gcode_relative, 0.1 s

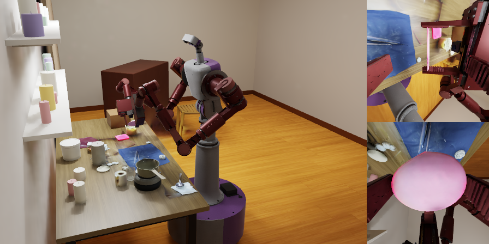R 488 -1 193, 0 71 -70, -100 0 0, 79. L 486 42 238, 0 -70 -72, 0 -72 70, 92. Base. Head 0 57. Camera 839 1826 873, -32 -88 -34, -94 34 0

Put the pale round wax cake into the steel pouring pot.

T1 G91 G1 X0.0 Y0.0 Z0.0 A0.0 B0.0 C0.0 S75.0
T2 G91 G1 X0.0 Y0.0 Z0.0 A0.0 B0.0 C0.0 S85.9
